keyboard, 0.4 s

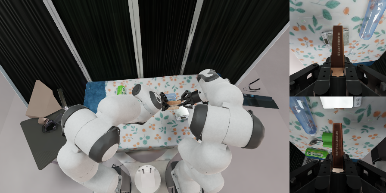R 213 980 524, -74 67 2, 9 12 -99, 17. L 135 979 517, 59 79 15, -9 -13 99, 17. Camera 1174, -2 86 51, 100 2 0

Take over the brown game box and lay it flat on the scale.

R> r1 w1 x17 L> d1 z37
